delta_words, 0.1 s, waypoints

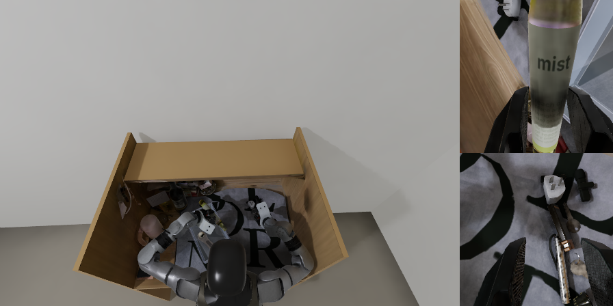R 147 988 418, -20 72 66, 94 -4 34, 40. L -89 952 400, 53 72 45, -48 69 -54, 27. Camera 1129, 0 77 64, 100 0 0

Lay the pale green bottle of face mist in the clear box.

R away 1 tipaway 0 close 1 L right 13 down 53 near 29 tipnear 4 cw 12 tipleft 21 close 27
